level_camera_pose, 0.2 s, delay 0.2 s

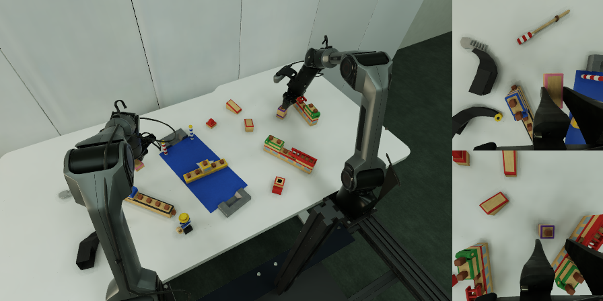R 248 716 830, -21 96 16, 61 1 79, 48. L -297 708 532, -19 96 19, 69 -1 72, 30. Camera 804, 0 78 63, 100 0 0
R562679458479596516561501579048 L426677383481596519569499572030

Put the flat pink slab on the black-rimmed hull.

R562679458479596516561501579050 L437674358477597511544500590000
